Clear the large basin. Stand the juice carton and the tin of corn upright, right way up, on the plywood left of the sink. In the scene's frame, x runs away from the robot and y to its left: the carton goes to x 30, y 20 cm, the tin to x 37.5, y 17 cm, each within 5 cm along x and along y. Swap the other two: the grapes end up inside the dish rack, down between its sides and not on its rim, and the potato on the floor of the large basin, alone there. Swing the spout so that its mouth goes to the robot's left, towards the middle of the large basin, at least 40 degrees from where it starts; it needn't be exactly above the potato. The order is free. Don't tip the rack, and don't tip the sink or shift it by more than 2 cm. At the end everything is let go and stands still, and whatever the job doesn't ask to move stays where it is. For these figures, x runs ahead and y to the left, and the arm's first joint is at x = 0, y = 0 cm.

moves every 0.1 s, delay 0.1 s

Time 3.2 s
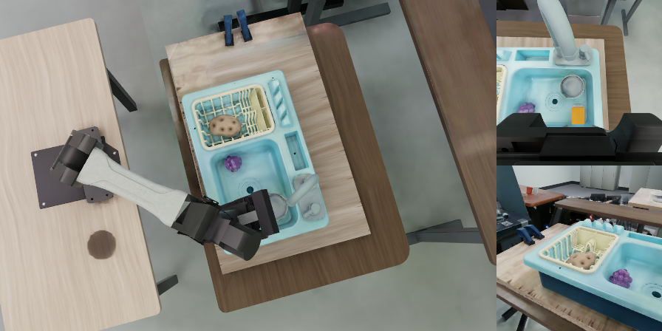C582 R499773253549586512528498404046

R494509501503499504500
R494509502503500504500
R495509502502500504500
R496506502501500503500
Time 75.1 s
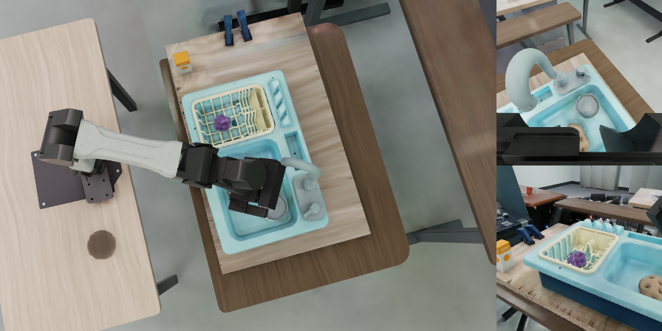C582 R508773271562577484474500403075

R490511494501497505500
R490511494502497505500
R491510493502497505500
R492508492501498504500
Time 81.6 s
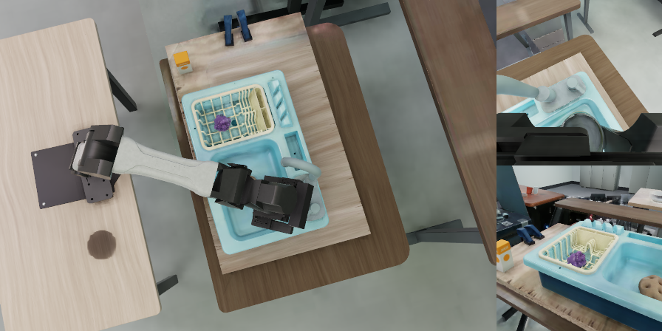C582 R520778264556582487477500403065

R498488501
R499491500
R500496500
hold
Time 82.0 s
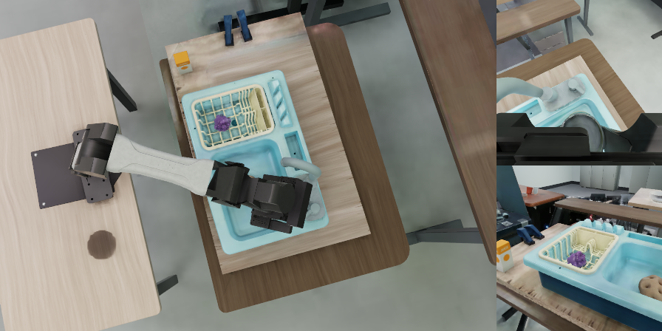C582 R519774264557581487477500403065

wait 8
R497501503
R493501507500499500490
R483502516500498500490
R474502524500497500490
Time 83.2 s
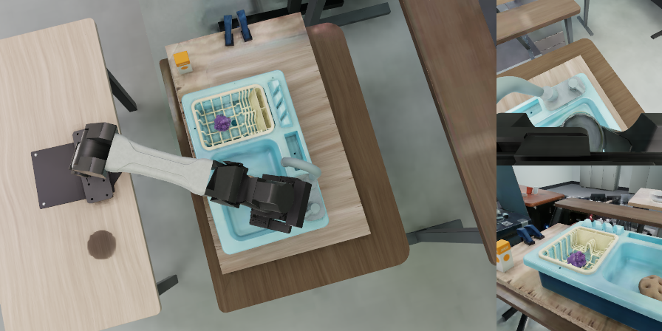C582 R517775264556582487477500403065

R471499531500496499490
R473497535500495497490
R475497534500496496490
R474499532499497497490
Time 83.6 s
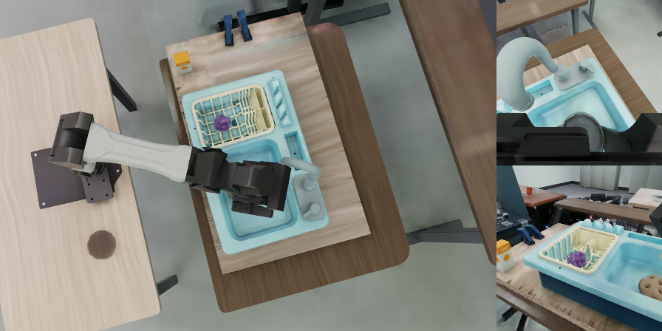C582 R507774273556582490482501402065

R475501531499497497490
R474502532499497498490
R482502523
R485502525500499498490
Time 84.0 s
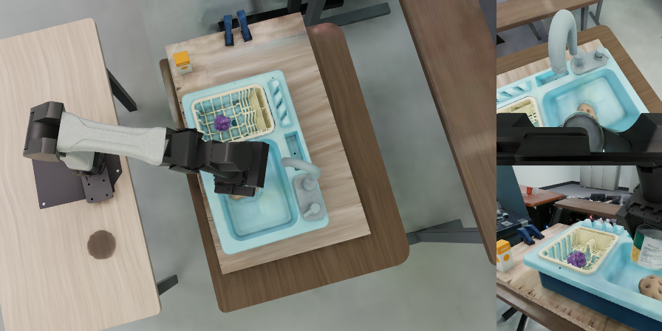C582 R497773284558581493487500401065

R485503529500499499490
R479506536500498500490
R485505527
R487504527500500500490
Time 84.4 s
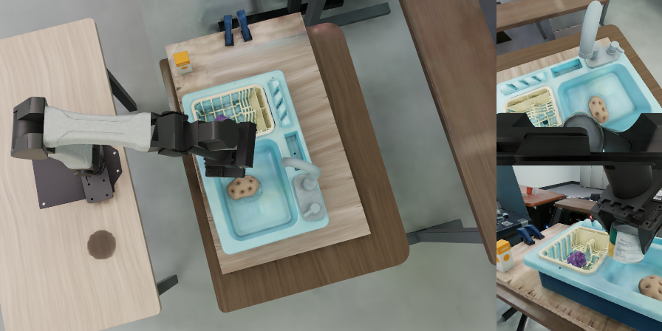C582 R492773294559581495492501400065

R488505530500500500490
R485507537499499501490
R488507531
R491507529500500502490
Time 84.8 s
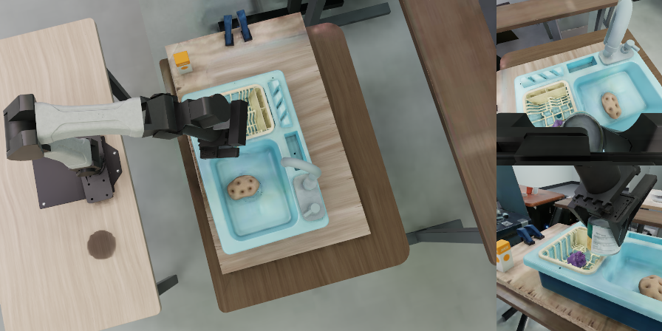C582 R489772305560580498496501400065

R491507529500501502490
R491507536499500502490
R492507532
R494507532499500502490
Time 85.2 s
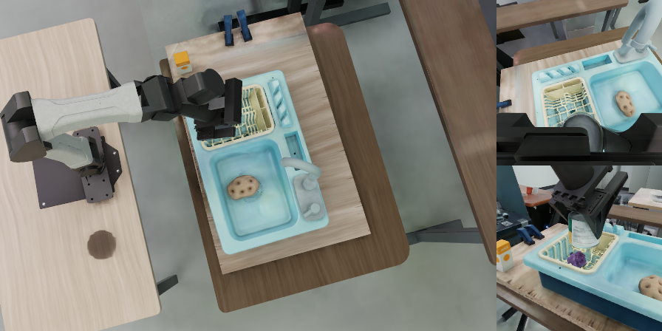C582 R486772316561579501499501400065

R497506532499500502490
R497505538499500502490
R497505533
R497506533499500502490
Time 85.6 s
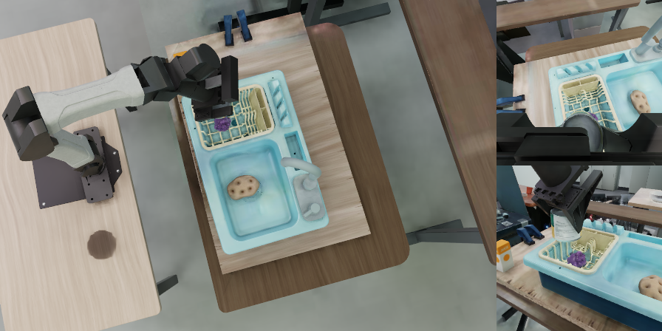C582 R484772328561580503503501400065

R497506533498500502490
R496506539498499502490
R496507532
R496509532498499502490
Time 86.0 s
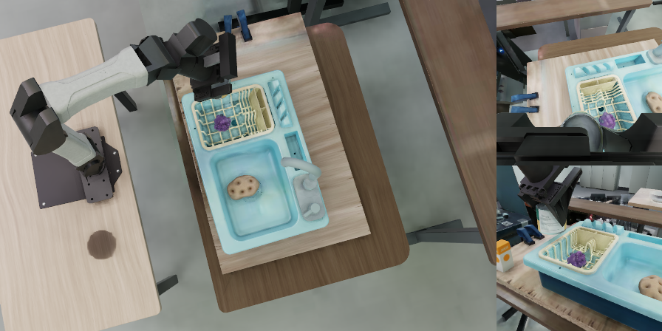C582 R483772340560580505507501400065

R496511532498500502490
R497512535498499501490
R495519538
R495526536498499501490
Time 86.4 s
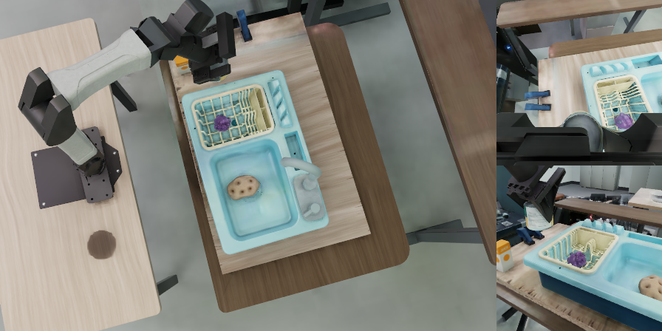C582 R482773351560580507510501401065

R499537526
R502545519
R505536511
R504538505
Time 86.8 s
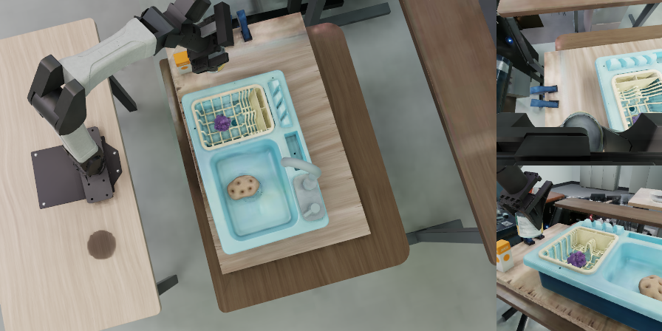C582 R480782359558581507512500401065

R504536505
R503537505
R502533504
R501530504
